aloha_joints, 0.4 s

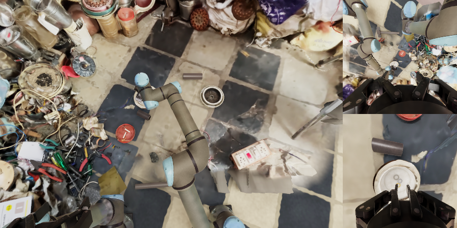R joints 109 -26 32 -108 -89 45, 825 131 78, 18 10 -98, 41 90 17, 29. L joints 0 -107 32 -15 -62 -91, 258 225 724, 47 2 -88, -3 100 1, 87. Camera 320 -19 1151, 31 -3 -95, -7 -100 0
[0.007, -1.860, 0.557, -0.260, -1.082, -1.580, 0.99, 1.905, -0.454, 0.553, -1.876, -1.547, 0.789, 0.33]

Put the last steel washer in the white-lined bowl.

[0.007, -1.860, 0.557, -0.260, -1.082, -1.580, 0.99, 1.902, -0.536, 0.573, -1.814, -1.546, 0.786, 0.82]
